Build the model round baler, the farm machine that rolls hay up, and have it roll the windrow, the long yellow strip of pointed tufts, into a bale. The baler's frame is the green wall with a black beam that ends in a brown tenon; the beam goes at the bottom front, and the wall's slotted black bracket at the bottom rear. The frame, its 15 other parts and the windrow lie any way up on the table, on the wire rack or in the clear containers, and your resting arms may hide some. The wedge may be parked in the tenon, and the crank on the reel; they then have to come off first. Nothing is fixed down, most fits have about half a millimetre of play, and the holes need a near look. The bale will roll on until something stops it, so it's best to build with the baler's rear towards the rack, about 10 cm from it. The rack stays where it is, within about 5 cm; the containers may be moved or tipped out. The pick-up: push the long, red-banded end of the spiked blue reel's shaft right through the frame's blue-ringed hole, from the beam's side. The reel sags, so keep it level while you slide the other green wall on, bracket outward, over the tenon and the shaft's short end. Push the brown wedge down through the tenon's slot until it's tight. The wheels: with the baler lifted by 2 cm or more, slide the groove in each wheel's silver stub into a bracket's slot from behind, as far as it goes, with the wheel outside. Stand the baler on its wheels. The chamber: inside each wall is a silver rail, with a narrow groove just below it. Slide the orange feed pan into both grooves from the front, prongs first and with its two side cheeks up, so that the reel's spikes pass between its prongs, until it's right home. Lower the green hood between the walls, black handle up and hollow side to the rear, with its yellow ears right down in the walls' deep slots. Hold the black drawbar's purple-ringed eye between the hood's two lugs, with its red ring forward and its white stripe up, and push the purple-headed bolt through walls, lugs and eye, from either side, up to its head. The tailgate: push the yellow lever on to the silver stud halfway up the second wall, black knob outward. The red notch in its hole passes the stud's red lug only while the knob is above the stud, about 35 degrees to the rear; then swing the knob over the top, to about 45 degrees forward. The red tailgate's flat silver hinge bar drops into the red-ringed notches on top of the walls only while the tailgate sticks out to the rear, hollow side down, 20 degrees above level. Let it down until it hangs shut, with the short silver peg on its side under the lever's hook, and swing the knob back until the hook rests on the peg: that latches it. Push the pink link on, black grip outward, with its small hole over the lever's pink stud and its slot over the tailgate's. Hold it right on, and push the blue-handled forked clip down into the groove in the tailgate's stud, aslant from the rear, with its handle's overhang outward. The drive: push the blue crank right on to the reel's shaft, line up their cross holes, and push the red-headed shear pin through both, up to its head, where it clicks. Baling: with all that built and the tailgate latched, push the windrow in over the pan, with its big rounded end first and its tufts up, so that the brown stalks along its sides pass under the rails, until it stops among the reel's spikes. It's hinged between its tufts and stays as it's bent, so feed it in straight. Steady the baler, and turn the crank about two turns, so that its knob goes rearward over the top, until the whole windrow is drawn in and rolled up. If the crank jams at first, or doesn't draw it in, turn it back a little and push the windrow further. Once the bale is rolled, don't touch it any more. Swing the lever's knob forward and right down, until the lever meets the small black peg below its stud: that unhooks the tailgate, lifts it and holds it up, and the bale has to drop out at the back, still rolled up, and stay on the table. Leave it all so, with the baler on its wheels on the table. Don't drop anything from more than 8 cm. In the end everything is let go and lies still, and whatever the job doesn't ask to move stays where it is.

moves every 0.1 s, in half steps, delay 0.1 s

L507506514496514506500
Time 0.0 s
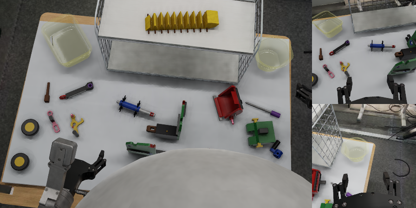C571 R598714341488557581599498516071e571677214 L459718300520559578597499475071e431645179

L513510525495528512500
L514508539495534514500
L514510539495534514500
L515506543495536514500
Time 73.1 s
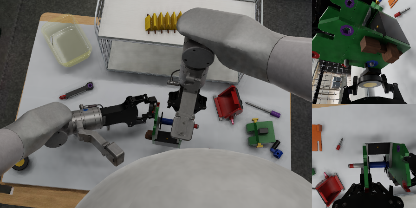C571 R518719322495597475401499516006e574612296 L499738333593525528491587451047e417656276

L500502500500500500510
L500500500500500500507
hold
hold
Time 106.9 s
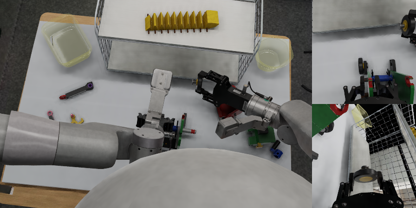C571 R530735350418525552505413550047e593656267 L501731325508584553599501485021e423646290

L500508504
L500504500500502500480
L500502498500502500480
L498502498500500500490
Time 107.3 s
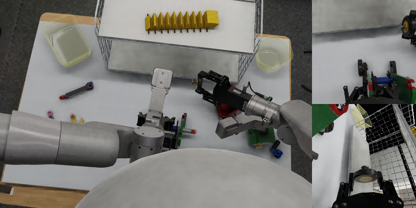C571 R530735350418525552505413550047e593656267 L502733325508584553599500484009e423646290

hold
hold
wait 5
R484502505 L500490500
R467502512500500502490 L500480502
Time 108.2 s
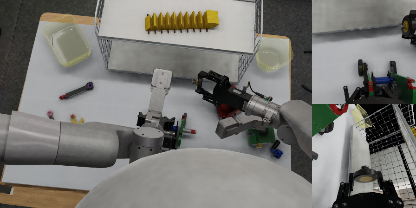C571 R530735350418525552505413550047e593656268 L501733325508584553599500484006e423646290

R458500508500500504490 L503464510496500500496
R460498500502500504490 L509450521494500498496
R480500499 L508450538
R492500500 L503456546502498498496
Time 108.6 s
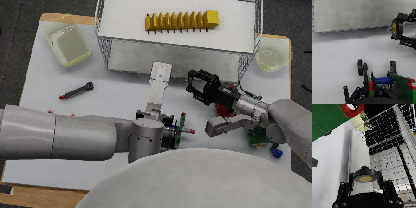C571 R523735351418523552507413549047e589657269 L501727326507587549599501485006e422643291

R498498502 L501460548502496500496
L503464546504496500496e505470520
L502468540504496498496e505470520
L504472534
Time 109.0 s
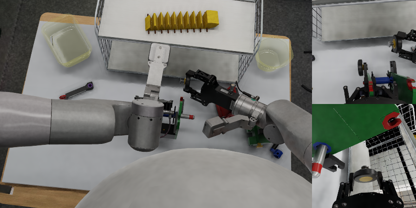C571 R522735351417523552507413549047e588658269 L500722333505587549599501487006e422638294

L503480524
L503482520502498500496
L505484520
L507482522
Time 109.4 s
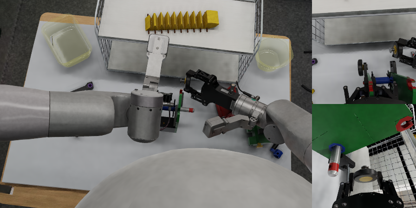C571 R522735351417523552507413549047e588658269 L499719337505587549599501489006e422636295

L505482518504498498496e507474516
L507482516e507472518
L507482520
L507486516
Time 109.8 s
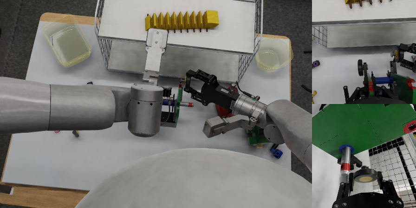C571 R523735351418523552507413549047e588658269 L499717339504587550600501490006e422633297

L507490510
L506490508
L506490508
L506490508
L506492508
L506492506
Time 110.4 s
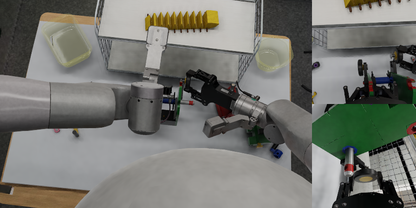C571 R523735351418523552507413549047e588658269 L499717340504586550600501490006e423632298

L504494504
L504496504
L504498502
hold
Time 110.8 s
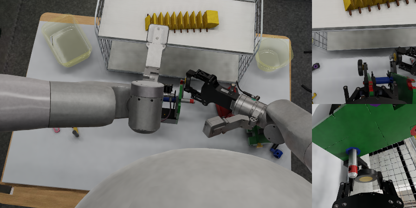C571 R523735351418523552507413549047e588658269 L499716341505586551600500490006e423632298

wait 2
R502502498
R502502498500498502490
R502502496
R500504492
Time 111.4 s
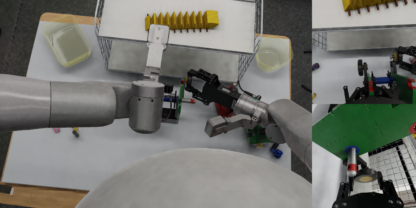C571 R523735352417522552507413549047e588658269 L500716341505586551599500490006e423632298

R495504486
R497504486
R497504484
R497504484
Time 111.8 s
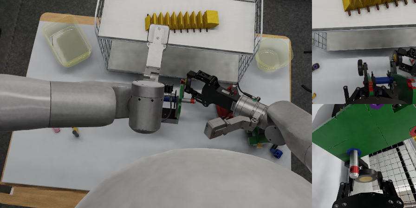C571 R523735350417522552508413549047e589658268 L500716341505586551599500490006e423632298

R499504488
R500504492
R500504494
R500504494
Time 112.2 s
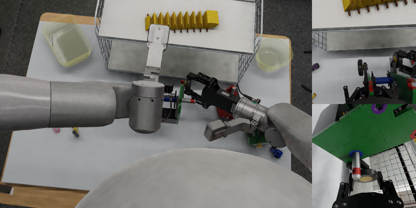C571 R523734349417521552508413549047e590658268 L500716341505586551599500490006e423632298

R500504496
R500504496
R500504496
R500502498
hold
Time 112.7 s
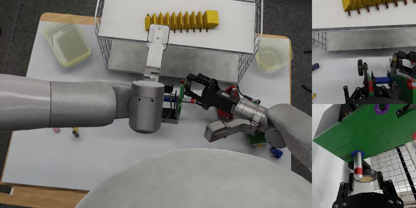C571 R523735348417522551507413549047e590658267 L500716341505586551599500490006e423632298

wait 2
R498500494
R497500488
R499500488
R499500486
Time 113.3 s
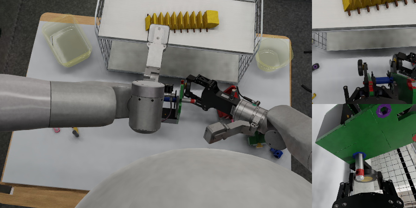C571 R522735347417522551507413549047e592657267 L500716341505586551599500490006e423632298

R499500486
R499500486
R500500492
hold
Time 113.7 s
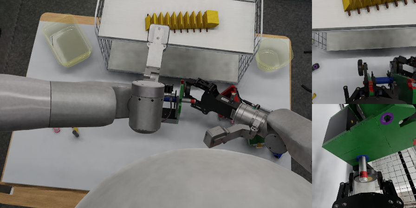C571 R522735345417522551507413549047e593657266 L500716341505586551599500490006e423632298

hold
hold
R498504500
R498506500
R500506500500498500514
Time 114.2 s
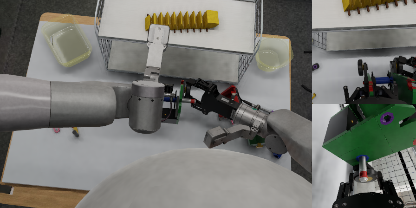C571 R522735345417522551507413549047e593657266 L500716341505586551599500490006e423632298

R500502500500498500510
R498502500500500500507
hold
hold
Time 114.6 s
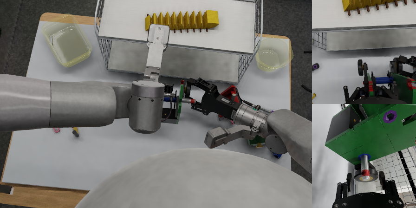C571 R523736345417522551507413549055e593658266 L500716341505586551599500490006e423632298

hold
R510496495
R517494489
R535492482 Le507480510
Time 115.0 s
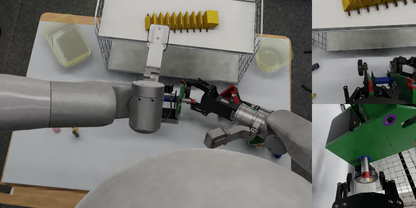C571 R523735344416521551508413549055e594657265 L500716341505586551599500490006e423631298

R541490476 Le507476512
R542494469 L500496504
R540498464
R543502451
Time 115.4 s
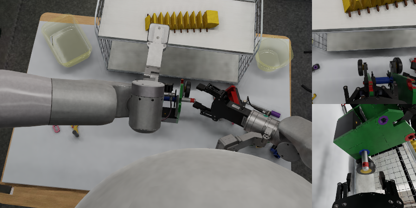C571 R529733339416521551508413549055e601655262 L500716341505586551599500490006e424629299

R549504443
R536506462 Le509476512
R530504470 Le511474513
R526500468 L502496502
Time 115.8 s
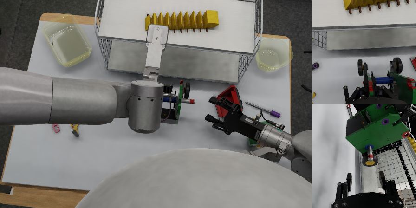C571 R536734331417521551508413549055e607652257 L499716341505586550600500490006e424628300

R523504477 L502514496
R511504489 L500528494
L498540494502500500496
L496544494504498500496
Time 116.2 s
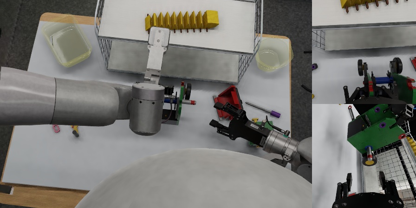C571 R539734327417521551508413549055e610651255 L500719341505586551599500489006e425628300

L498544492
L498538494502500500496
L498530496
L496526496
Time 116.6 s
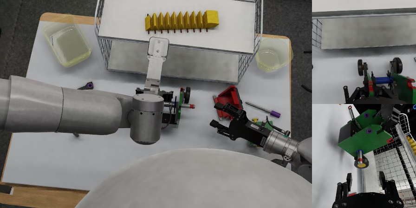C571 R539734327417522551507413549055e610651255 L500726340506584553599500490006e427632299

L498520500e514496507
L498514502e512492507
L498510504
L496512506
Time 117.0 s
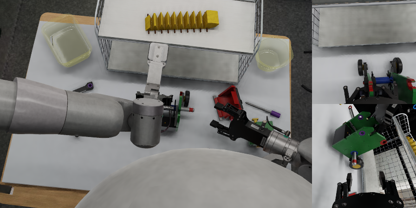C571 R539734327417522551507413549055e610651255 L500730339506585553599500490006e429633299

L496510504
L498510502
L498512502
L498510502
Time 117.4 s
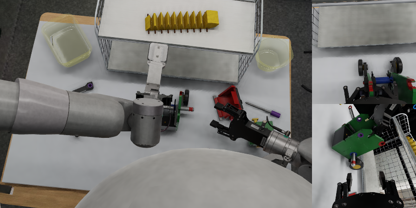C571 R540734327417522551507413549055e610651255 L500732340506584553599500490006e429634299

L496506502
hold
hold
hold
hold
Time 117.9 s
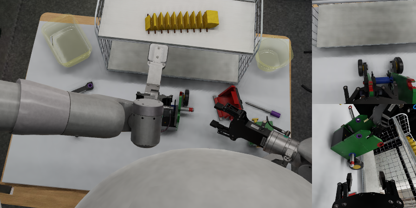C571 R540734327417522551507413549055e610651255 L500732340506584553599500490006e430634299

hold
hold
hold
hold
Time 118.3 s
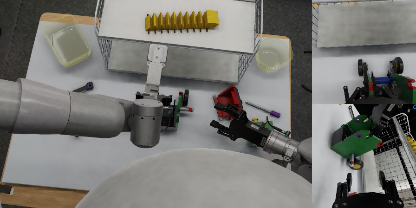C571 R540734327417522551507413549055e610651255 L500733340506584553599500490006e430634300

hold
R523486491 L500500500502500500514
R545474481 L500500500502500500508
R563466478 L500494494500500500505
R563464478 L497488488
R557468481 L497488488
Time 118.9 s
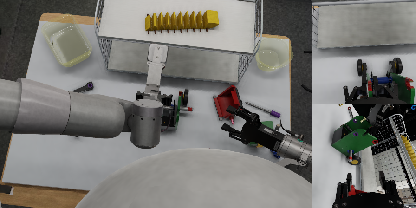C571 R548729323417522551507413549055e616646252 L500732340506584554599500490013e430634300

R557468481 L497488490
R559466479 L497486490
R557468481 L498486492
R557468481 L497482488
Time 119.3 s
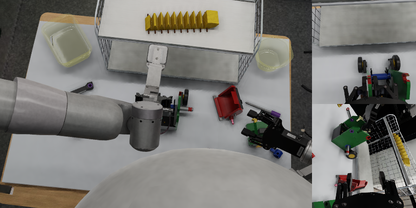C571 R559723318417522551507413549055e622639247 L500729338506584554599500490013e428632300

R559466479 L497476484
R555470483e520474467 L497478484e496480506
R551470483e518476467 L497472482e496476506
R551470479 L495466478
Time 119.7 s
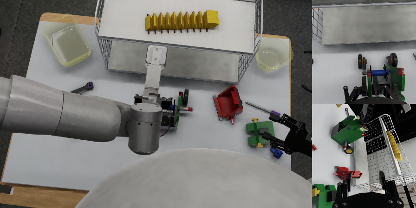C571 R570717314416521551507413549055e627634241 L499724335506584554600499490013e427630300

R547476481 L510482471494500500500
R539478488 L524500467488500501500
R520486495 L544506457484502499500
R508494502 L549510451482502499500
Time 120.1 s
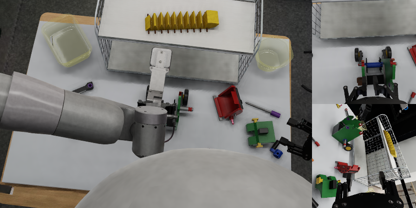C571 R578713310417522551507413549055e629630237 L503721329506587549600499490013e429628302

R498496504 L544508459486502499500
R498496504 L544506459488504499500
R498496504 L545508451488504501500
R498496504 L549506451488504501500
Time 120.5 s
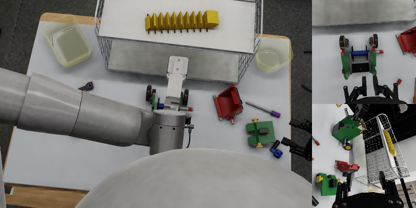C571 R578712310417522551507413549055e629629237 L512723320507591540599497489013e435630303

L549506451490504501504
L551506449492506500500
L549508449490506503500
L549508449492506502500
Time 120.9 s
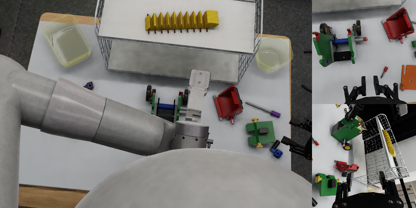C571 R578712310417522551507413549055e629629237 L522724311508594533599497485016e444634303

L551508449494506502500
L547510449494506502500
L547512451494508504500
L549516447494510504500
